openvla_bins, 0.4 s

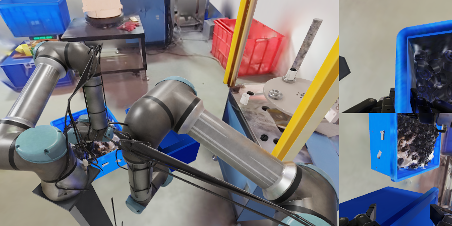R -178 183 1057, -28 3 96, -36 -93 -7, 87. L -499 317 1187, -10 93 36, -55 -35 76, 27. Camera 1236, 0 -75 -66

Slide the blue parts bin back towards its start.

118 134 142 127 128 127 254 128 128 128 128 128 128 0
